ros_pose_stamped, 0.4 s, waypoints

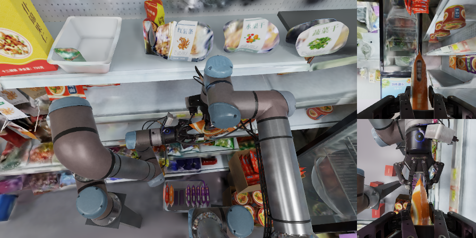R 324 -130 1364, 1 -4 -100, 97 24 0, 38. L 320 -116 1300, 25 -97 5, 97 25 0, 38. Camera -89 -44 2042, 52 4 -85, 11 -99 3
right_pose: {position: {x: 0.3240, y: -0.1300, z: 1.3645}, orientation: {x: 0.616, y: 0.787, z: -0.011, w: 0.016}}
right_gripper: {position: 0.0377}
left_pose: {position: {x: 0.3201, y: -0.1156, z: 1.2996}, orientation: {x: 0.422, y: 0.545, z: -0.446, w: 0.572}}
left_gripper: {position: 0.0384}

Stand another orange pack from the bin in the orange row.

right_pose: {position: {x: 0.3255, y: -0.1355, z: 1.3625}, orientation: {x: 0.616, y: 0.787, z: -0.012, w: 0.019}}
right_gripper: {position: 0.0000}
left_pose: {position: {x: 0.3173, y: -0.1115, z: 1.2999}, orientation: {x: 0.425, y: 0.546, z: -0.445, w: 0.569}}
left_gripper: {position: 0.0786}
